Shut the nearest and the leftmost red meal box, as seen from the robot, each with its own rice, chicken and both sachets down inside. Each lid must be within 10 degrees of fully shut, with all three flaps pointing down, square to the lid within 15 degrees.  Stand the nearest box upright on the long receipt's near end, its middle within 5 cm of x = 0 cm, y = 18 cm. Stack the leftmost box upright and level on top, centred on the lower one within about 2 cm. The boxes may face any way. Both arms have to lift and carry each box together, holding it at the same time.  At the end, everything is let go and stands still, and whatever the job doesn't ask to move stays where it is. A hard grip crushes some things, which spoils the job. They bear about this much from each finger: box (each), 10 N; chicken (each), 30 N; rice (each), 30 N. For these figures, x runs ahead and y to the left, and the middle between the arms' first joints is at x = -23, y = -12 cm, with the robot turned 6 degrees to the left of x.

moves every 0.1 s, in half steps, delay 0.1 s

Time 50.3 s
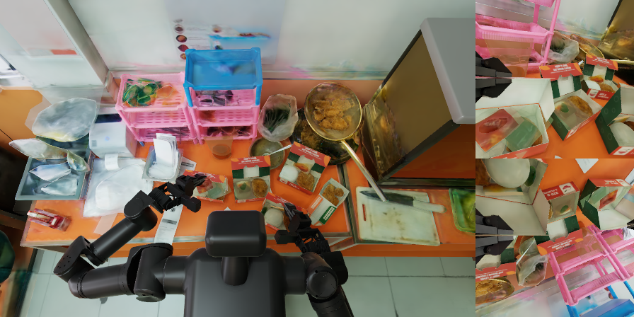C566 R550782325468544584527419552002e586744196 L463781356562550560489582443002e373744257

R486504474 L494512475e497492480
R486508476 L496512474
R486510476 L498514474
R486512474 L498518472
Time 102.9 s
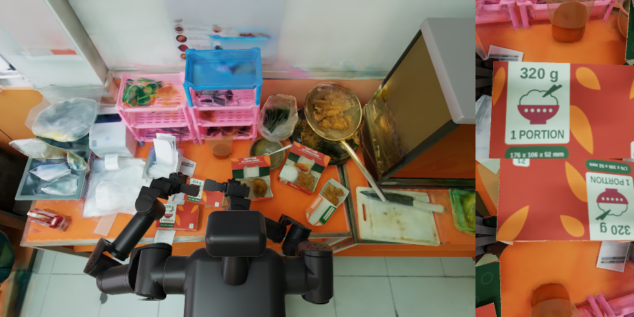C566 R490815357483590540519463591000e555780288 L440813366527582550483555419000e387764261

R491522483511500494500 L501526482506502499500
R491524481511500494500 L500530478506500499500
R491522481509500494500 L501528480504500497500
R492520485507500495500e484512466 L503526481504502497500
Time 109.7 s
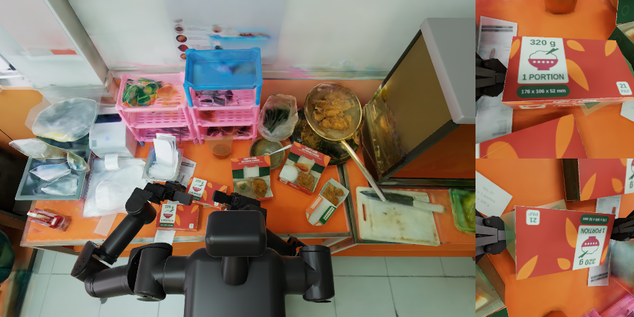C566 R487819340458585531527479594000e562785268 L436818354532588534474543414000e381757258

R494500503e506498513 L507498503
R497498505 L506498501
R496498503 L508498501
R494500501 L510498500
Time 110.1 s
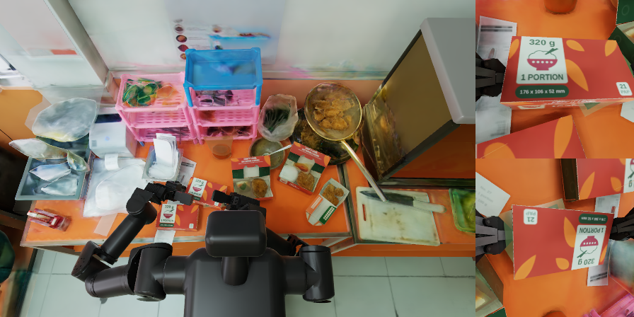C566 R486819341458585532527479594000e562785269 L437818354532588535474543414000e381757258

R492500501 L512498498
R492498501 L512498498
R492498501 L512498498
R492498501 L512498498
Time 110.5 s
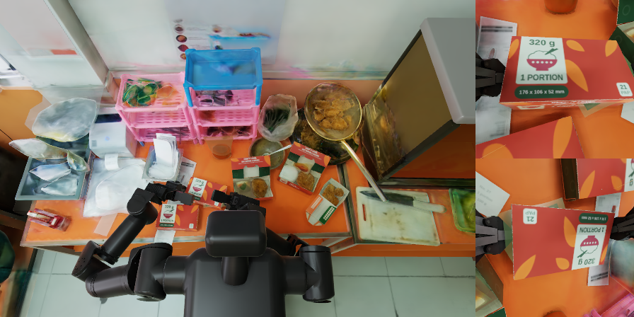C566 R486819341458585532527479594000e562785270 L437818354531588535474543414000e381758258

R492498501 L512498498
R494496499 L512498498
R494496499 L512498498
R492496499 L512498498
R492496499 L512498498
R492496499 L512498498
R492496501 L512498498
R492496501 L514498498
R492496499 L514496498
R492494499 L514496496
R492490499 L514492496
R492488499 L512488496
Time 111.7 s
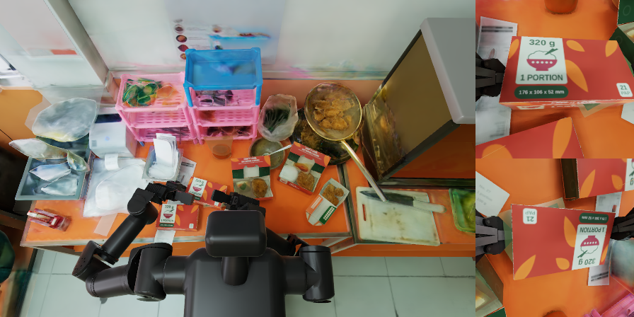C566 R486819341459586532528479594000e562785270 L437818354531588535475543413000e381758258

R490482502 L512486496
R492478501 L512484496
R492484501 L512488496
R492490501 L514494496
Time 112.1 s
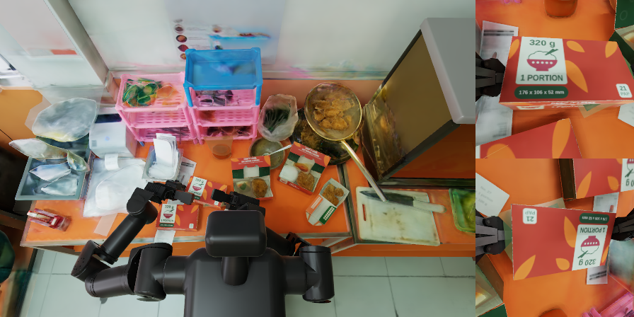C566 R486817341459586531528479594000e562785271 L437815354531588535475543414000e381757258

R492494499 L513498494
R492494499 L513498494
R492494499 L514498496
R492494501 L514498496
R492494501 L514498496
R492494501 L514498496
R494488499 L513492494
R494482499 L513486494
R491468497 L511472494
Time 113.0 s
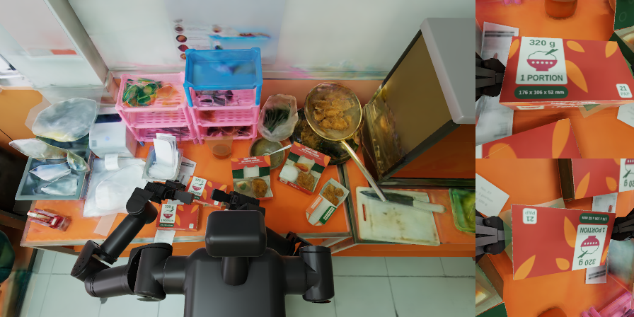C566 R486816341459586531528479594000e562785272 L437814354531588535475543414000e380757258

R491460497 L511464492
R489452496 L511456490
R491448493e489496520 L510452486
R491458495e485500506 L510462488
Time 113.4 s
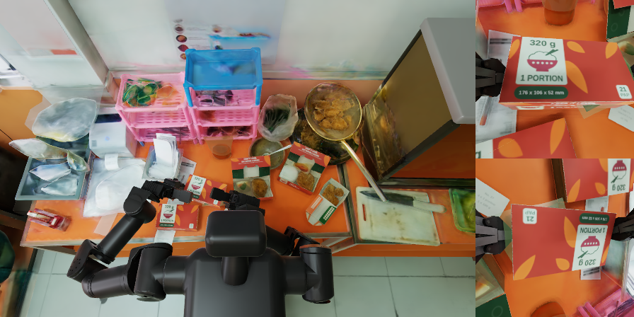C566 R486809340459586531528479594000e562783277 L437807353531588535475543413000e379754258

R489472496 L509476491
R491484497 L511488492
R490490500 L511494494
R492492499 L511498494
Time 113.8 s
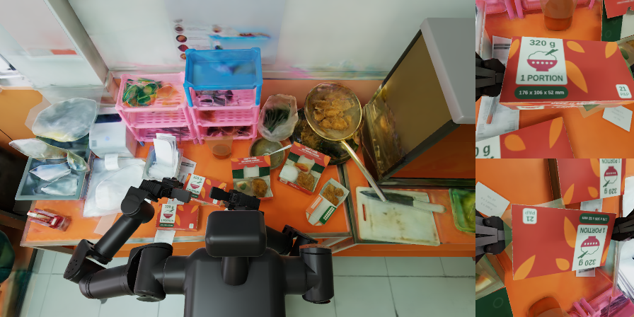C566 R486805339459585531527479594000e560783278 L436803353531588536475544414000e377752258

R492494499 L511498494
R492494499 L513498494
R492494499 L513498494
R494494499 L513498494
R494494499 L513498494
R489486498501496504500 L509490491
R488476498 L506480487500500498500
R485480494500492502500 L500486478500496498500
R481488495502490502500e486504490 L498494472500494498500
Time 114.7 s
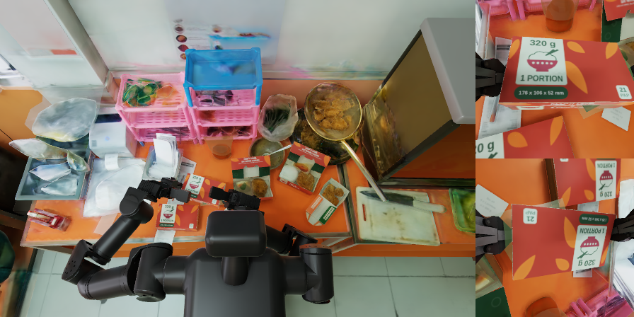C566 R485803339457585531526479594000e560783279 L435801352530588536476544413000e377751256

R478494491500488502500e485506482 L495500468500494498500
R478496487499490504500 L495500468499494496500
R478496489501490504500 L495500466497494496500
R478494489501490504500 L495500466497494496500
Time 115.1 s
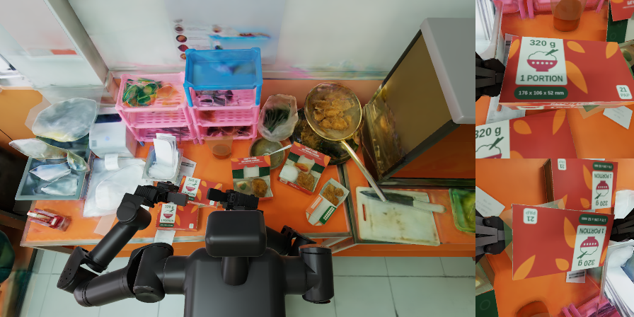C566 R482802337455585528520479596000e559784277 L432800347528588538481544412000e376749250

R478494489500490502500 L495500468500494498500
R476494490500490502500 L495502468500494498500
R476496488500488502500 L495502468499492496500
R476496490501490504500 L496500472499494496500
